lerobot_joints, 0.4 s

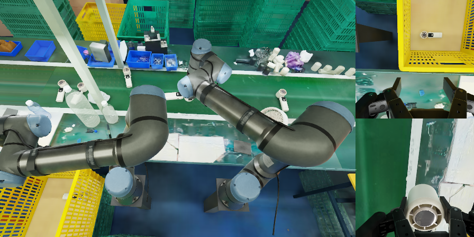R joints -48 -91 -98 -78 93 124, 460 -28 270, 0 7 -100, -99 -13 -1, 54. L joints 9 -66 -120 -84 90 -84, 87 613 251, 0 1 -100, -3 100 1, 70. Camera -156 34 1023, 52 0 -85, 4 -100 3
{"right_j1.pos": -48.2, "right_j2.pos": -91.1, "right_j3.pos": -98.1, "right_j4.pos": -77.6, "right_j5.pos": 92.9, "right_j6.pos": 123.6, "right_grip.pos": 62, "left_j1.pos": 8.6, "left_j2.pos": -66.1, "left_j3.pos": -120.3, "left_j4.pos": -83.7, "left_j5.pos": 90.1, "left_j6.pos": -84.4, "left_grip.pos": 80}

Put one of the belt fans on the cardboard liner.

{"right_j1.pos": -37.2, "right_j2.pos": -84.1, "right_j3.pos": -118.5, "right_j4.pos": -62.0, "right_j5.pos": 94.8, "right_j6.pos": 134.1, "right_grip.pos": 16, "left_j1.pos": 8.6, "left_j2.pos": -66.0, "left_j3.pos": -120.3, "left_j4.pos": -83.7, "left_j5.pos": 90.1, "left_j6.pos": -84.4, "left_grip.pos": 81}
